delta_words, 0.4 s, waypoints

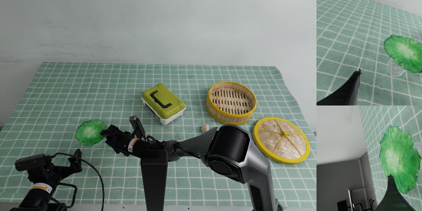R -186 637 397, -82 33 47, 28 94 -18, 39. L -306 609 304, -2 39 92, 97 -22 11, 100. Camera 739, 0 76 65, 100 -1 0

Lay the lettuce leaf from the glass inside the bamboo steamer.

R left 26 down 14 away 14 tipaway 0 open 1 L right 0
